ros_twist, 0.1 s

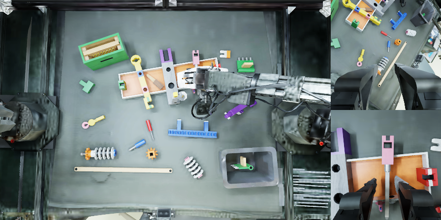R 170 -109 38, 29 4 -96, 9 -100 -2, 32. L 2 309 321, 0 -68 -73, -70 -53 49, 26. Camera -5 -7 717, 7 1 -100, 1 -100 0

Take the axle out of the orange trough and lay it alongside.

right_twist: {linear: {x: -0.003, y: 0.001, z: -0.003}, angular: {x: 0.00, y: 0.00, z: 0.00}}
right_gripper: {position: 0.032}
left_twist: {linear: {x: 0.000, y: 0.000, z: 0.000}, angular: {x: 0.00, y: 0.00, z: 0.00}}
left_gripper: {position: 0.026}
